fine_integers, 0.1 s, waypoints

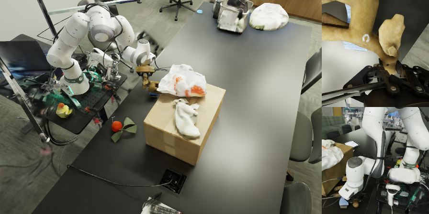R 304 390 87, -1 -1 -100, -86 -50 2, 33. Camera 1049 -654 1341, -31 53 -79, 86 50 0
30386,38998,8680,27096,-15574,-39,3345

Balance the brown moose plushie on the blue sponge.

30858,39765,8466,27211,-15705,-97,24
